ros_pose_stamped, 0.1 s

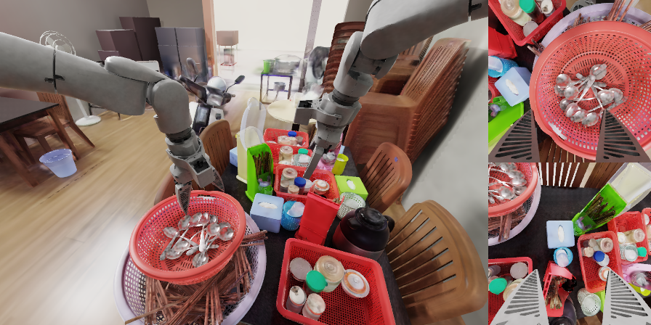R 582 -186 375, 30 5 -95, 91 -33 26, 119. L 480 151 296, 12 -9 -99, -61 78 -15, 119. Base. Camera 53 25 746, 81 1 -58, 1 -100 1
right_pose: {position: {x: 0.5817, y: -0.1859, z: 0.3749}, orientation: {x: 0.804, y: 0.575, z: 0.138, w: 0.066}}
right_gripper: {position: 0.1190}
left_pose: {position: {x: 0.4798, y: 0.1510, z: 0.2961}, orientation: {x: -0.326, y: 0.942, z: -0.064, w: 0.041}}
left_gripper: {position: 0.1191}
base: {forward: 0.0000, left: 0.0000, turn_left: 0.000}

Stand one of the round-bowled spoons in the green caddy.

right_pose: {position: {x: 0.5817, y: -0.1858, z: 0.3749}, orientation: {x: 0.804, y: 0.574, z: 0.138, w: 0.065}}
left_pose: {position: {x: 0.4798, y: 0.1509, z: 0.2961}, orientation: {x: -0.326, y: 0.942, z: -0.065, w: 0.041}}
base: {forward: 0.0091, left: 0.0030, turn_left: -0.002}
